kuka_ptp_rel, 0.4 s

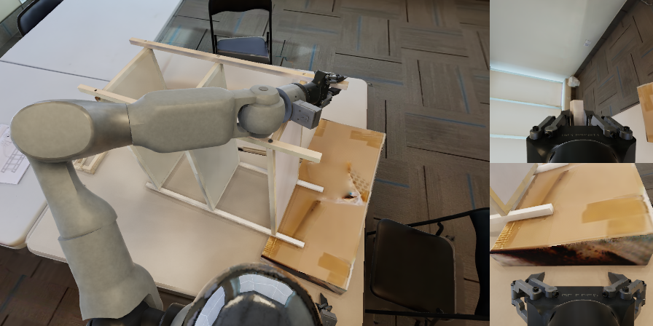R joints -126 72 15 135 23 -21 22, 241 -157 30, 72 9 -69, -6 -98 -19, 102. L joints 108 64 -84 -99 -60 19 -1, 629 -104 581, 76 -60 -27, -35 -2 -94, 22. Camera -2 7 1104, 53 12 -84, 23 -97 1

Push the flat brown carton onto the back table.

L: PTP_REL {A1 -0.18, A2 -0.63, A3 0.13, A4 -0.10, A5 0.11, A6 -0.23, A7 0.46}
L: GRIP(0.0)
